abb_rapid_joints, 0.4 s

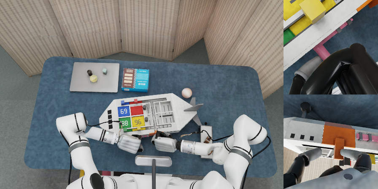R joints 58 -76 -17 -107 -103 58 -88, 275 -50 155, 70 13 -70, -28 96 -9, 36, tips 2 96 125, -7 128 147, -14 80 85, -30 80 74, -46 82 67. L joints -67 -90 35 -68 120 88 37, 231 75 114, 14 -27 -95, -48 -86 17, 34, tips 9 94 125, 27 125 145, 22 86 74, 40 82 70, 57 84 61. Camera -16 50 1337, 40 0 -92, 3 -100 1
T_ROB_R: MoveAbsJ [58.3,-75.8,-17.0,-106.9,-103.4,57.9,-88.0], vmax, fine, tool0;
T_ROB_R: g_MoveTo 35.9;
T_ROB_R: Set_thumb [2.5,95.6,125.2];
T_ROB_R: Set_index [-7.5,127.8,146.7];
T_ROB_R: Set_middle [-13.5,80.4,85.3];
T_ROB_R: Set_ring [-29.9,80.4,74.1];
T_ROB_R: Set_little [-46.5,82.0,66.7];
T_ROB_L: MoveAbsJ [-66.9,-90.2,34.6,-68.3,120.5,88.1,37.1], vmax, fine, tool0;
T_ROB_L: g_MoveTo 34.3;
T_ROB_L: Set_thumb [8.6,94.1,125.2];
T_ROB_L: Set_index [27.4,124.7,145.5];
T_ROB_L: Set_middle [21.6,86.2,73.6];
T_ROB_L: Set_ring [40.3,81.8,69.6];
T_ROB_L: Set_little [56.8,83.6,61.4];

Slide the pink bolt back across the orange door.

T_ROB_R: g_MoveTo 40.0;
T_ROB_R: Set_thumb [2.5,96.2,124.3];
T_ROB_R: Set_index [-7.5,127.6,146.6];
T_ROB_L: MoveAbsJ [-68.5,-90.9,33.7,-69.2,119.3,86.5,36.9], vmax, fine, tool0;
T_ROB_L: g_MoveTo 40.0;
T_ROB_L: Set_thumb [8.4,94.7,124.4];
T_ROB_L: Set_index [27.4,124.4,145.4];
T_ROB_L: Set_ring [40.4,81.7,69.7];
T_ROB_L: Set_little [56.8,83.6,61.5];
